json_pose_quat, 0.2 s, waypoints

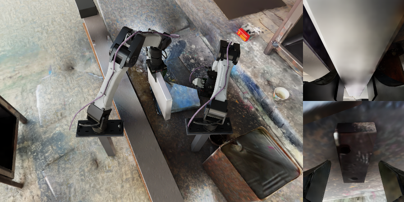R 352 -408 96, 1 -4 -100, 96 -28 2, 86. L 301 -33 351, -9 -5 -99, 30 -95 2, 33. Camera -387 54 1296, 50 -4 -86, -3 -100 3
{"right": {"position": [0.352, -0.408, 0.096], "rotation": [0.021, 0.799, 0.600, -0.008], "gripper": 0.086}, "left": {"position": [0.301, -0.033, 0.351], "rotation": [0.016, 0.987, 0.151, -0.048], "gripper": 0.033}}

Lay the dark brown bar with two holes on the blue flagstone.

{"right": {"position": [0.352, -0.409, 0.088], "rotation": [0.024, 0.800, 0.599, -0.006], "gripper": 0.047}, "left": {"position": [0.301, -0.034, 0.351], "rotation": [0.012, 0.987, 0.151, -0.053], "gripper": 0.000}}
